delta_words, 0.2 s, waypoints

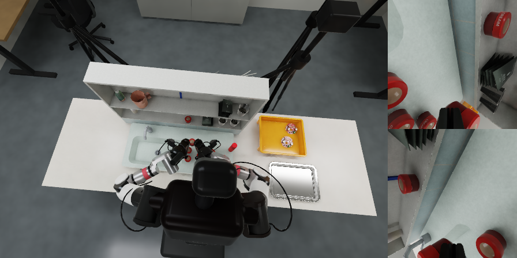R 36 1141 289, -32 71 63, 34 71 -62, 0. L -37 1142 290, 25 68 69, 21 -73 65, 0. Camera 1331, 1 95 32, 100 -1 0

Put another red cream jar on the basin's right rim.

R right 27 down 14 near 60 ccw 1 tipleft 1 L right 34 down 13 near 65 tipnear 1 ccw 1 tipright 1
